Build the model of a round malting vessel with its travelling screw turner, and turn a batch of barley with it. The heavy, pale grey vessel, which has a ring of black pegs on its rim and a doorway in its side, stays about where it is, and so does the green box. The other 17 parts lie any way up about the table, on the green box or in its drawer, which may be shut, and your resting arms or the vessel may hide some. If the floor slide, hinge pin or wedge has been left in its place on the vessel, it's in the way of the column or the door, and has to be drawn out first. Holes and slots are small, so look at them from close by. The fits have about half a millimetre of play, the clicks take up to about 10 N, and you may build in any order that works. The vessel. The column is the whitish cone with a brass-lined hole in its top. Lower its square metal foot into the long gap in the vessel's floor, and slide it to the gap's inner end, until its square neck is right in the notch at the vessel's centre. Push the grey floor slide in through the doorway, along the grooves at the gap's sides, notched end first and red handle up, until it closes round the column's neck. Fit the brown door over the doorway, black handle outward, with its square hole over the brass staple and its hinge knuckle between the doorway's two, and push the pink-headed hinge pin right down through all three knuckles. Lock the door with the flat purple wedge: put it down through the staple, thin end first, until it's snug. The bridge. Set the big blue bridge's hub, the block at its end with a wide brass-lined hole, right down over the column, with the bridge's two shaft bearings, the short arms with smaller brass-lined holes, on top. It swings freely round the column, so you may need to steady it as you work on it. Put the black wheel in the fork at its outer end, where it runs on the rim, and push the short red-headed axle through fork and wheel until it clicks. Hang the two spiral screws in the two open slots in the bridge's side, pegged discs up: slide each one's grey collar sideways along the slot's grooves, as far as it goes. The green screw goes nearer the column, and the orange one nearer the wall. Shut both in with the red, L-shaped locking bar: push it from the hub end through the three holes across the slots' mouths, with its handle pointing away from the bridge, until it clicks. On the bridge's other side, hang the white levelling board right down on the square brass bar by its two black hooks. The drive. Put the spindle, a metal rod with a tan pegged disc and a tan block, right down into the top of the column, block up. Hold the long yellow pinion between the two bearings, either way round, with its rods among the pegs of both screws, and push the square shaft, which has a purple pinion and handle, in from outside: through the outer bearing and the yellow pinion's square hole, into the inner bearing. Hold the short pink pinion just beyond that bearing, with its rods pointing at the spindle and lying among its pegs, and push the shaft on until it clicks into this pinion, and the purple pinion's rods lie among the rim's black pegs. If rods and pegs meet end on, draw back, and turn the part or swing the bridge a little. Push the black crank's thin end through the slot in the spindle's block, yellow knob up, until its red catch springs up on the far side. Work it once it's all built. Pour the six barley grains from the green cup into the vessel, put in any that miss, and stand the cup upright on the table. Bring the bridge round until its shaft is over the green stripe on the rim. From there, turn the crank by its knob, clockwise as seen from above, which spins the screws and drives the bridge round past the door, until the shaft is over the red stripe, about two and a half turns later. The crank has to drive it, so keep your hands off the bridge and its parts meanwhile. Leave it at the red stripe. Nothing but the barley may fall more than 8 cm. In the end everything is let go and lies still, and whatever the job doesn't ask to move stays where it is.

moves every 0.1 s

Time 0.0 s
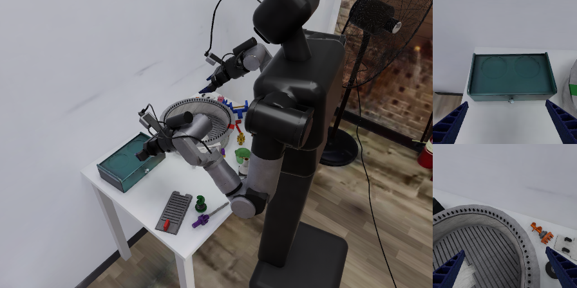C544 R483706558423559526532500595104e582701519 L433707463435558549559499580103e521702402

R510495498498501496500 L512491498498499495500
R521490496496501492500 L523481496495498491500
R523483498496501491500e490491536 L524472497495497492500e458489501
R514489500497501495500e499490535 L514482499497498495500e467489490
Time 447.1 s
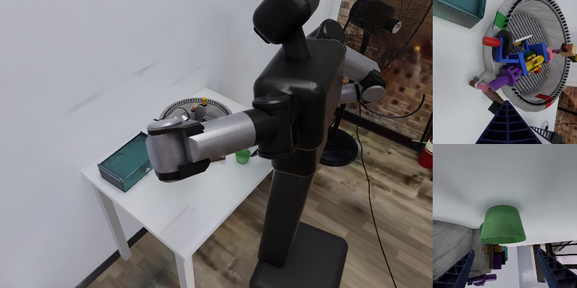C544 R530744495433570475534500406080e640671510 L473717482491576564534441574000e469629380

R492465519500483500495e492499561
R485469518500481500495e479504564
R481472520501481501492
R482477520502481500494
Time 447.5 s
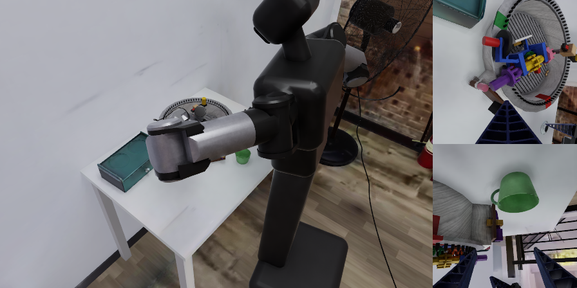C544 R525732501441570459555498417074e634671534 L473717482491576564534441574000e469629380

R483481520503480499500
R482482521504481499500
R481482522505482499494
R481483521506481499494
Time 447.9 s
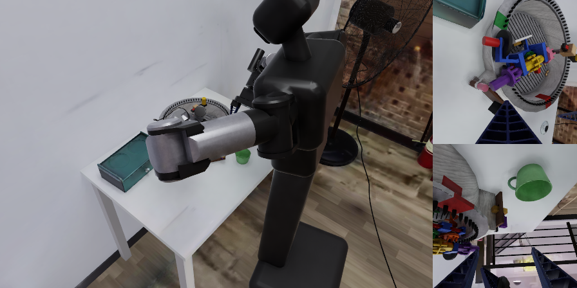C544 R518723508459573445579499439067e614669557 L473717482491576564534441574000e469629380

R481484522506481498500
R481484521506482498500
R480484522508483498494
R480484522509483497494
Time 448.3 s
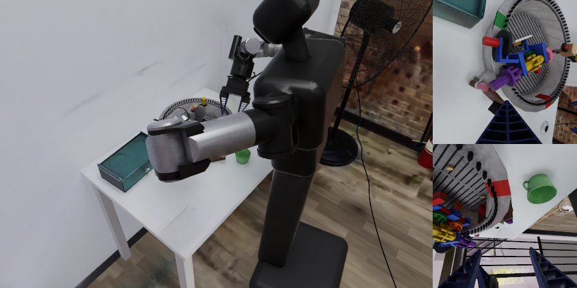C544 R511716516477579444593501463061e592666567 L473717482491576564534441574000e469629380

R478484523509484497491
R477484522509484497493
R476485523511485497491
R475485524511486498494
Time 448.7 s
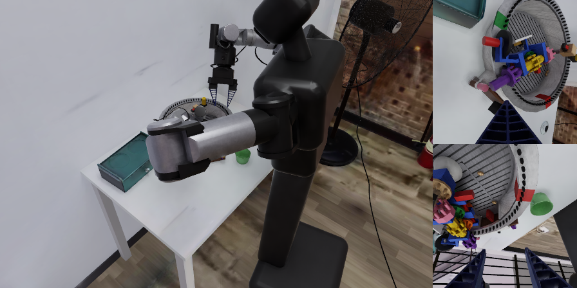C544 R502710526493588452599500486050e571660570 L473717482491576564534441574000e469629380

R484490516507492499500
R484492516507494499493
R480492522510491498494e467474498
R478490521509492499500e468470497
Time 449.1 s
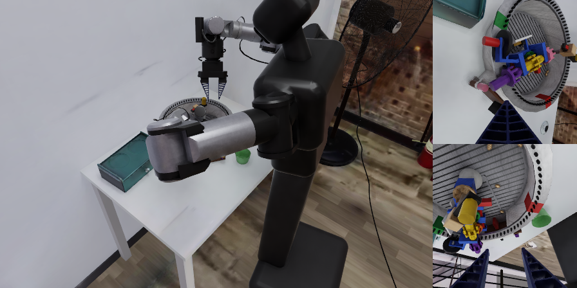C544 R494706533500593462600500499043e557653568 L473717482491576564534441574000e469629380

R483496520507495500494
R486501516505497500494
R488502512504498500500
R491502511504498500500e491485499
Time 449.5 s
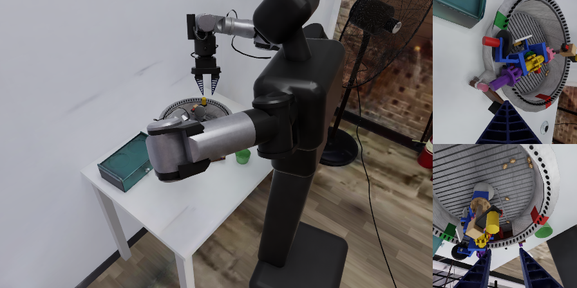C544 R489706539502595469600500505037e550648567 L473717482491576564534441574000e469629380

R493502509503498500500e493484500
R494501510503499500500
R495501507
R496501505502500500500
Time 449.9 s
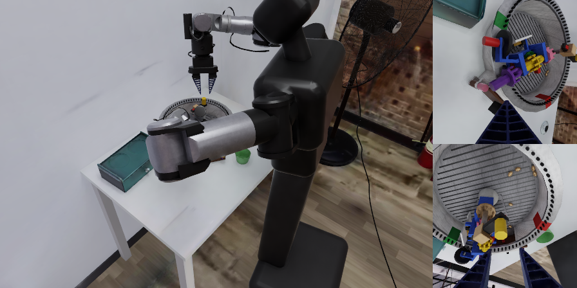C544 R486706542502596472600500506037e548644566 L473717482491576564534441574000e469629380

R497501506502499500500
R496501505e496489500
R496501505502500500500e497488500
R498500507
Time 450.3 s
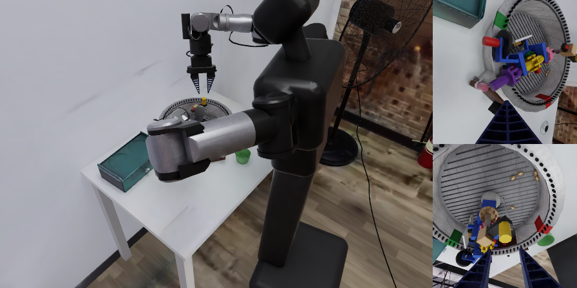C544 R485707543502596473600500508037e546641566 L473717482491576564534441574000e469629380

R500500504
R500500503
R500500503
R500500503
R501501502
hold
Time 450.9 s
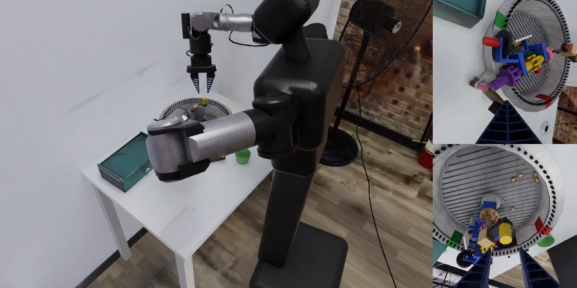C544 R485706544502597474600500508037e546641566 L473717482491576564534441574000e469629380

hold
hold
R501508498
R501515496
R502514496
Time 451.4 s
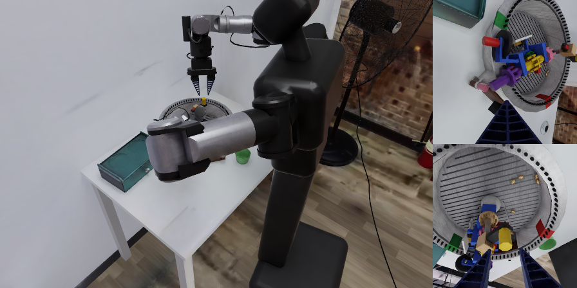C544 R485709544501597474600500507037e547642566 L473717482491576564534441574000e469629380

R501511495
R500510495
R501509495
R501507496
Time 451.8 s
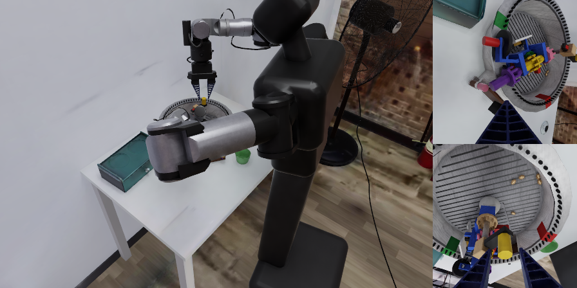C544 R485713542502597474600500507037e547644566 L473717482491576564534441574000e469629380

R500506497e499497500
R500506496e498497500
R500505499
R500505498
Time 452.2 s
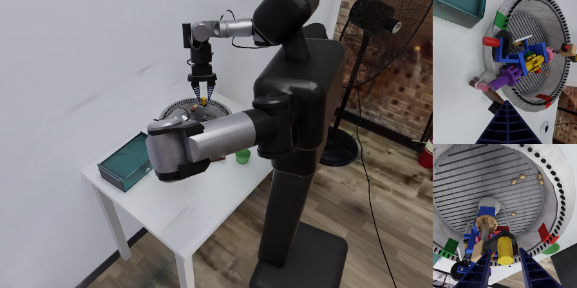C544 R485716541502597474600500507037e547644566 L473717482491576564534441574000e469629380

R501504498
R500502498
R500501498
R500500498500499500463
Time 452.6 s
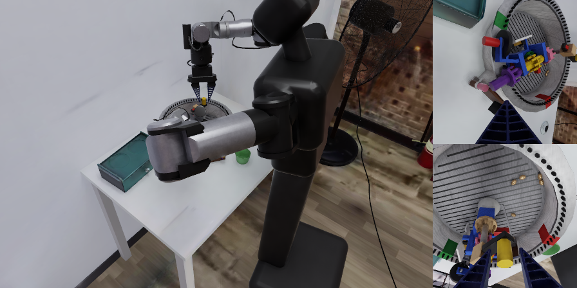C544 R485717541502597474600500507030e547644566 L473717482491576564534441574000e469629380

R500500498500499500463
R500500498500499500478
R500500499500499500483
R500500499500500500483
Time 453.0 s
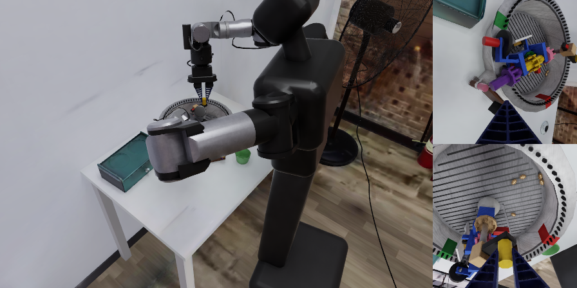C544 R485717541502597474600500508018e547644566 L473717482491576564534441574000e469629380

R500500499500500500483
hold
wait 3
R496499502
R492498504
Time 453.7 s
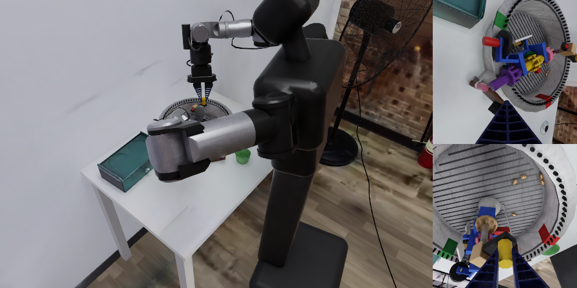C544 R484716541502597474600500508018e546644565 L473717482491576564534441574000e469629380

R487499506
R483499508
R481499505
R480499502
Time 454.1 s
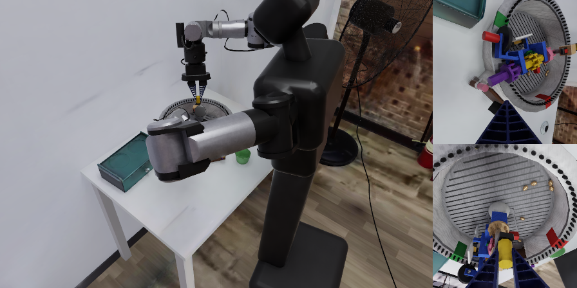C544 R477716544502597475600500509018e539644560 L473717482491576564534441574000e469629380

R480499498
R481499495
R483500491
R484500489
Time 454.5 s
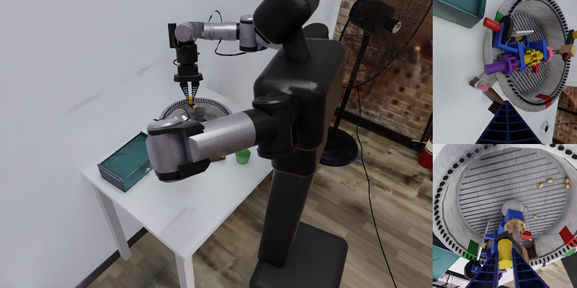C544 R469716542501597474600501508018e530643552 L473717482491576564534441574000e469629380

R487500487
R490500485
R493500484
R495500482
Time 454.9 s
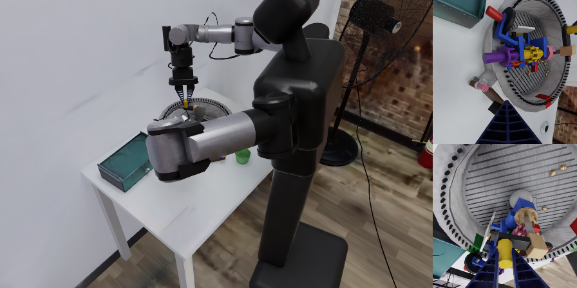C544 R466716536502597474600500508018e526642546 L473717482491576564534441574000e469629380

R499500482
R502500481
R506500483
R508500484
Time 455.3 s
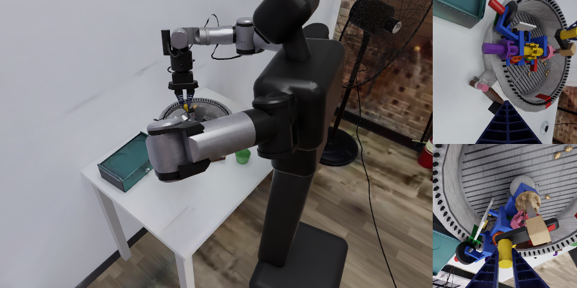C544 R466716528502597474600500508018e527643548 L473717482491576564534441574000e469629380

R512500486
R514501487
R516501490
R518500492
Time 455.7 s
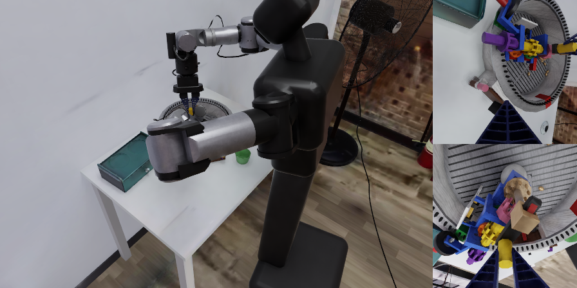C544 R472716522502597475600500508018e533645554 L473717482491576564534441574000e469629380

R519500496
R520500499
R519500503
R519500505
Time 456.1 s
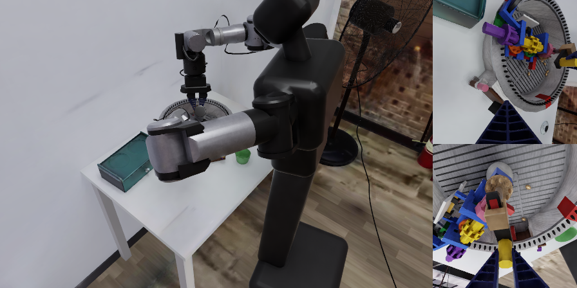C544 R480716522502597475600500508018e540645560 L473717482491576564534441574000e469629380

R518500509
R517500511
R514500515
R511500516
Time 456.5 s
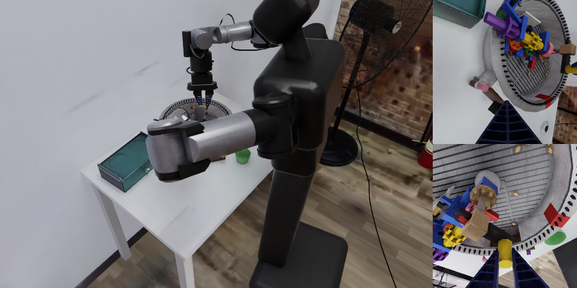C544 R486716527502597475600501509018e546645565 L473717482491576564534441574000e469629380

R506500510
R504500510
R503500513
R503500515
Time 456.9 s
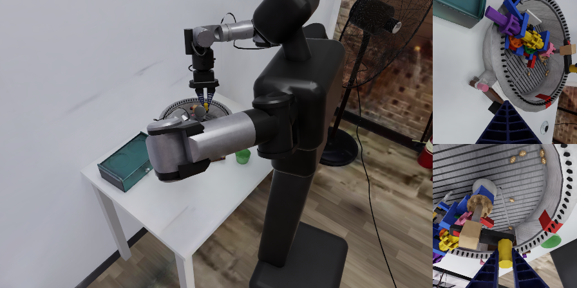C544 R487716531502597474600501509018e548645566 L473717482491576564534441574000e469629380

R502500509
R501500507
R500500507
R499500508
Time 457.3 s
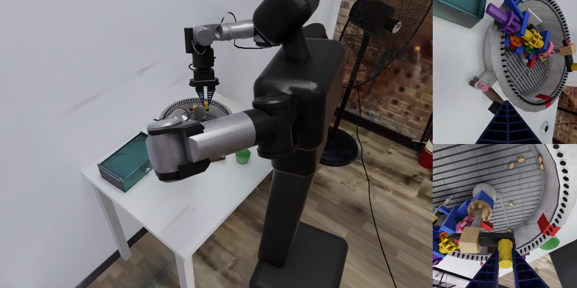C544 R487716534502597474600500509018e548645566 L473717482491576564534441574000e469629380

R499500509
R499500508
R498500507
R499500506
